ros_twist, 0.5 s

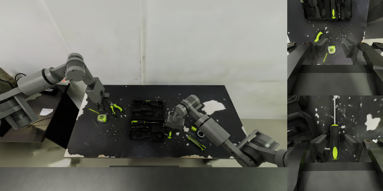R 473 -185 22, 13 -4 -99, -28 -96 0, 46. L 530 221 229, -1 -14 -99, -100 7 0, 36. Base. Camera 107 0 919, 59 0 -81, 0 -100 0

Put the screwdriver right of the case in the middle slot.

right_twist: {linear: {x: 0.000, y: 0.000, z: 0.000}, angular: {x: 0.00, y: 0.00, z: 0.00}}
right_gripper: {position: 0.000}
left_twist: {linear: {x: 0.000, y: 0.000, z: 0.000}, angular: {x: 0.00, y: 0.00, z: 0.00}}
left_gripper: {position: 0.037}
cmd_vel: {linear: {x: 0.000, y: 0.000}, angular: {z: 0.000}}
